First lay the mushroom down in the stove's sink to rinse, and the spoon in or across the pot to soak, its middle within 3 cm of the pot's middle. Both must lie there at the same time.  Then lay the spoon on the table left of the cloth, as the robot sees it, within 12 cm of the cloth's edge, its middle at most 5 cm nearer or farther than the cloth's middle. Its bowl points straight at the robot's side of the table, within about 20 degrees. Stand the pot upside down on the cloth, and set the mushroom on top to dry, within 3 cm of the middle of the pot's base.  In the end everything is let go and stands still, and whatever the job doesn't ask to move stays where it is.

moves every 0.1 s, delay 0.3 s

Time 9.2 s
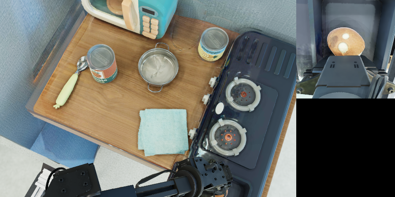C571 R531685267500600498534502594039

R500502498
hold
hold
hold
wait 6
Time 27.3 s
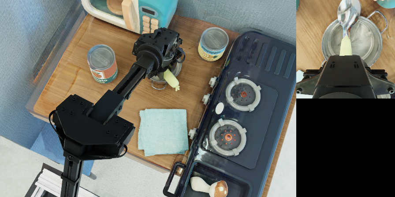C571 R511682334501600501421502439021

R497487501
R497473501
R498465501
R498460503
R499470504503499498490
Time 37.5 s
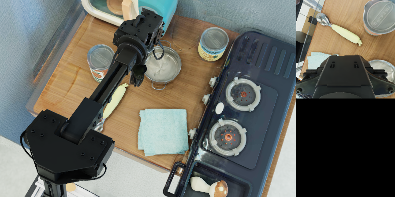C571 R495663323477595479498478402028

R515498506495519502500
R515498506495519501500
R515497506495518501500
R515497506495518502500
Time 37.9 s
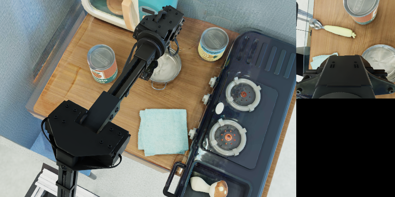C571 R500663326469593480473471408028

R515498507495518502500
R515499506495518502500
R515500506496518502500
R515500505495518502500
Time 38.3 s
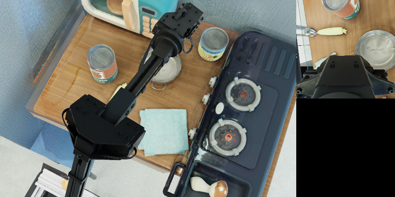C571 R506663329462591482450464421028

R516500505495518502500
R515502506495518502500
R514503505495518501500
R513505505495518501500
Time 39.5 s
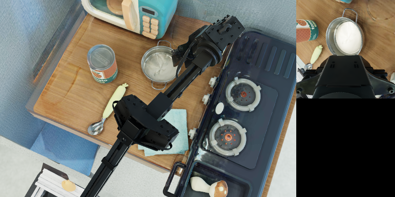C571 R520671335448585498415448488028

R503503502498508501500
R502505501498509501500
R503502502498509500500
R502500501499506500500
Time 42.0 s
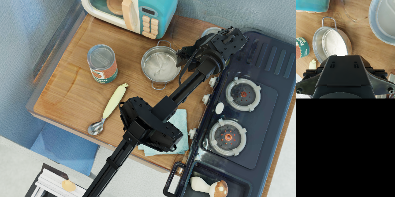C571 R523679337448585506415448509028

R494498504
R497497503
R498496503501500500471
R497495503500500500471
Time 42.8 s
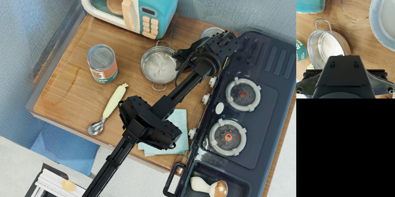C571 R521683338447585506416447511007

R497479503
R497465503
R498457503
R499453503503499498493
R499467503503499498493
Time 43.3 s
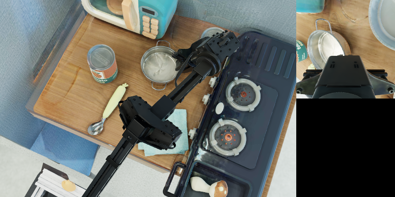C571 R520682338446584505417446513007

R499483503
R498491501
R498492501
R498493501
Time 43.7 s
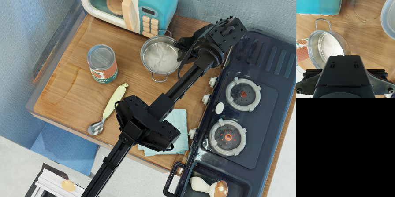C571 R521671338447585506416447512007

R498492501
R498492501
R498492501
R498493501
R498493501
R498493501
R498494501
R498494501
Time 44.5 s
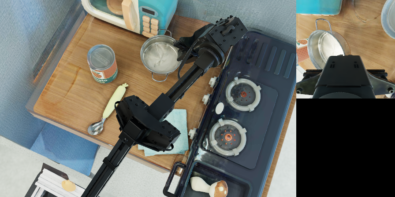C571 R520671338447585505416447512007

R498494501
R498494501
R499495501
R499497501
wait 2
R499498501
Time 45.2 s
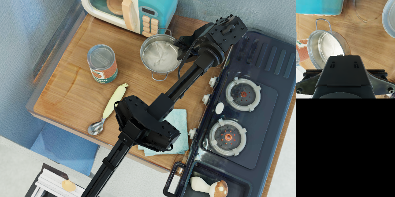C571 R520669338447585506416447512007

R499498501
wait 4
R497497496499500492493
R497494491497500484493
R496490489497500481493
R494490489497499481493
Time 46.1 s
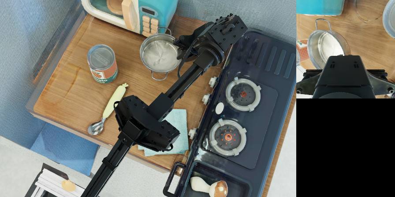C571 R520669338448585506415448512007

R495491488496499481493
R495491489497500481493
R495492489497500481493
R495492488497499481493
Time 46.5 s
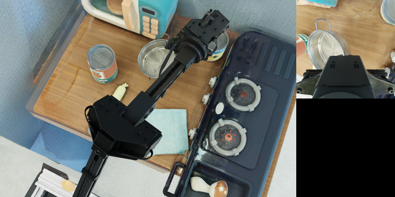C571 R518665334472596501405472514007

R495492489497499481493
R495491489497500481493
R495492489497499481493
R495493489497498481493
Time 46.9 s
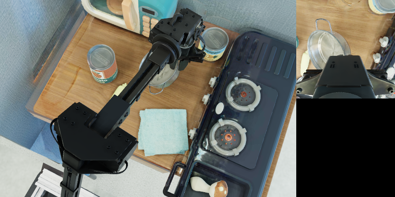C571 R517663329499600496401499516007

R495493489497499481493
R494494488496499482493
R495495488496498482493
R495495489497498481493
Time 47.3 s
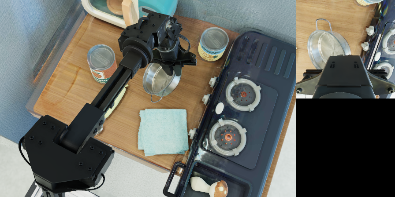C571 R516660324526596490405528516007

R494495489497498481493
R494496489496498482493
R494497489496498482493
R494498488495498481493
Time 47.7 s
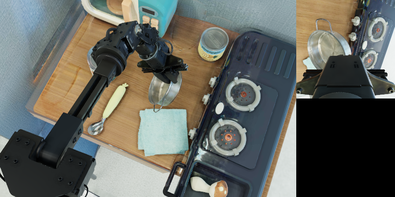C571 R514657319551585485417553515007

R494498488495498481493
R494499487495499482493
R494500487495499482493
R494500487495498482493
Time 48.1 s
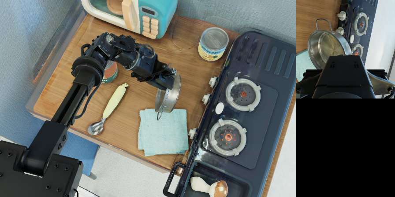C571 R512656315572567483434574513007

R494500487494498482493
R494501487494499481493
R494503488494499481493
R494504488493499482493
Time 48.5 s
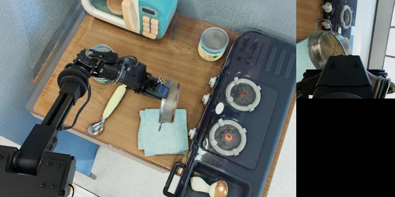C571 R510655309587544479457590509007

R495507489493499482493
R496509490493499482493
R498513494493499482493
R499514498493499483493
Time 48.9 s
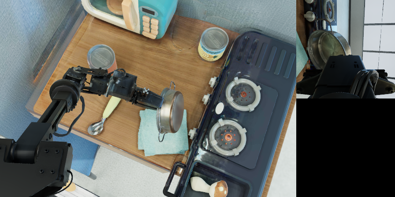C571 R508654304595518477483598507007

R500512500493499489493
R501510501495499496493
R501510500497499498493
R501509500
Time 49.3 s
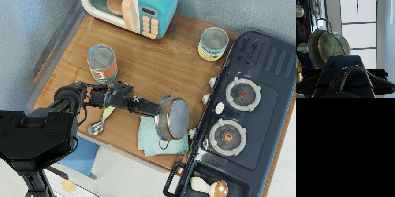C571 R507658302597494475507600501007

R501509500
R501509500
R501509500
R501506500
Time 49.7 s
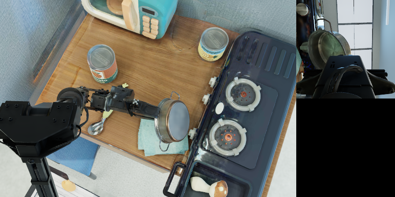C571 R507661301597491476509600499007

R501503500
R501502500
R501502500
R501502500
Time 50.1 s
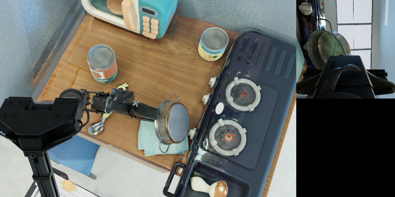C571 R507664301597490476510600498007

R501502500
R501502500
R501502500
R501502500
R501502500
R501502500
R501502500
R501502500
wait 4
R500510497
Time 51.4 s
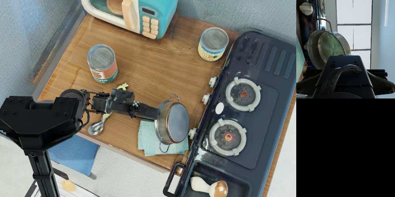C571 R507664301597490477510599497007

R499520494
R499517495
R500508498
R505496495502501507514
R510488491504501513513
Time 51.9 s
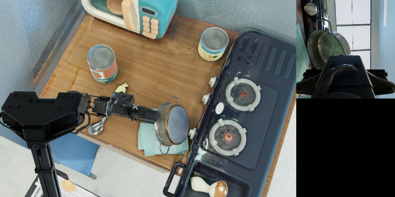C571 R507668301597488477511599498007

R503490495505501516520
R495496500506501517511
R493502501506501519515
R494503500506500519511
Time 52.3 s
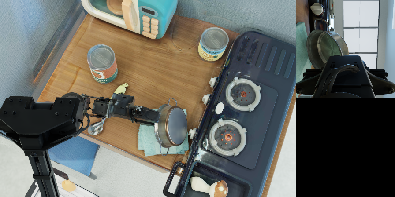C571 R507667300598500479500600499021

R497504499506500518518
R498506498505501518513
R496511499505501518507
R495514499505501517500
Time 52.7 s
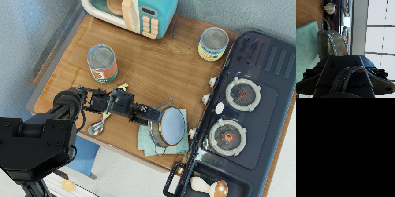C571 R506668300594527479474596506041

R491519500503501513500
R487522503502501509500
R485519505502500508500
R485514505502500509500
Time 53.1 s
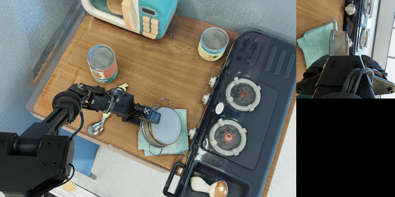C571 R503673301585550482451587511051

R485504508503500512500
R485497511504500514500
R492490508505500515500
R498484505507500516500
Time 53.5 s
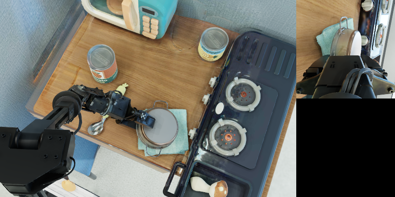C571 R499680301577561480441580513051

R501473501507501517500
R502463500507502518500
R503473501507502510500
R503489501504502502500
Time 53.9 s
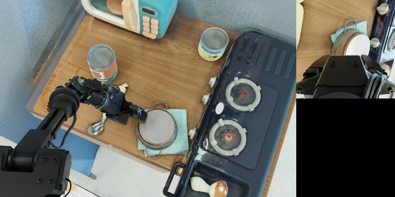C571 R494676303561577484424563513051

R501498499
hold
hold
R506495494499494503500
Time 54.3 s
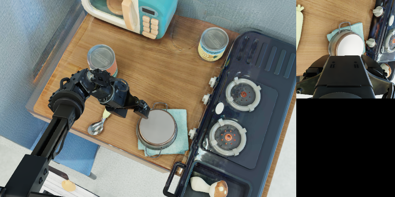C571 R495668304551585490417552518051

R511490488498486506500
R515489484499485507489
R516491483499486506489
R517495482499486506493
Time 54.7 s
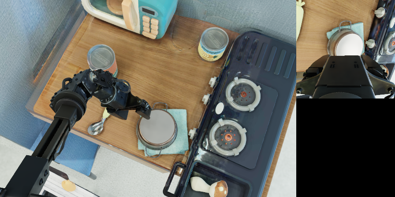C571 R496667302550586490414550508051

R517497481499486506500
R518497480499487506500
R517498481498486506500
R518499481498486506500
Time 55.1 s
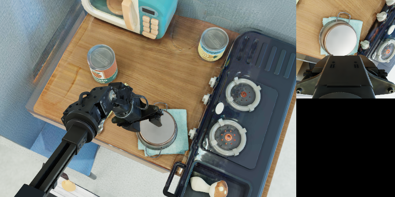C571 R502664296542591497410541483040

R517499480499487506500
R518499480499487505500
R518499480498487505500
R518500480498487506500
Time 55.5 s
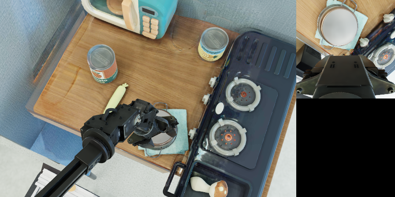C571 R509664289532595501414529458040

R518501481498486506500
R518500481498487505500
R517503480497487507500
R517504480497487507500
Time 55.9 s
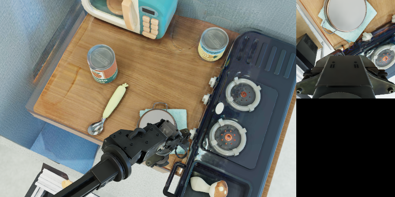C571 R515664281523597505426521436040

R517506481497486507500
R510504488498493504500
R508507490499495503500
R508508491498490504500
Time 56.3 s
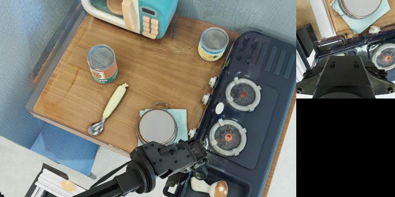C571 R522664274513599504443511419040

R508509490498492505500
R505506494499496503500
R503506496499497503500
R503506497500495503500
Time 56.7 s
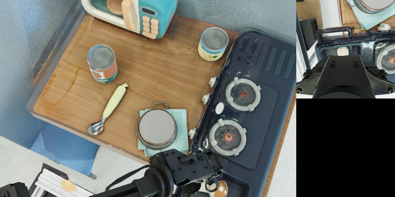C571 R525667270508600503454506411040

R504507496500496502500
R503507496499496502500
R503506497499495502500
R504507497499495502500
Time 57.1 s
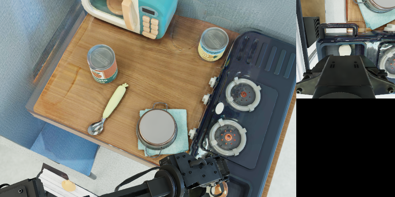C571 R527669268504600501460503408040

R503505497500497502500
R502502498
hold
hold
